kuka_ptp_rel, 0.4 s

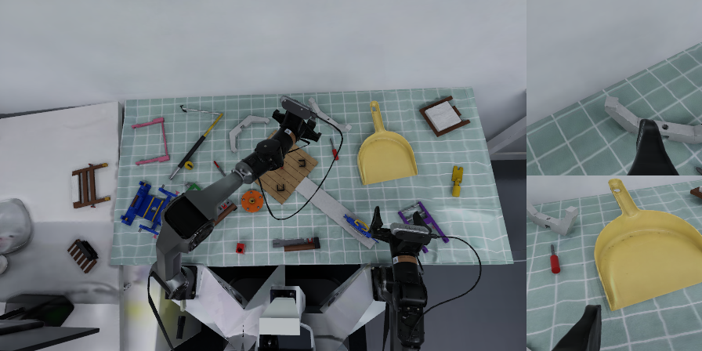R joints -5 -1 0 0 26 7, 171 -315 153, 92 -8 -38, -12 -99 -8, 100. L joints -43 116 -89 60 13 -66, 457 -79 200, 75 -45 -49, -53 -85 -2, 38. Camera 0 -11 1062, 30 6 -95, 1 -100 -6

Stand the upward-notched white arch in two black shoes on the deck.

L: PTP_REL {A1 -2.85, A2 8.74, A3 -6.71, A4 4.86, A5 -1.14, A6 -5.03}
L: GRIP(38.1)
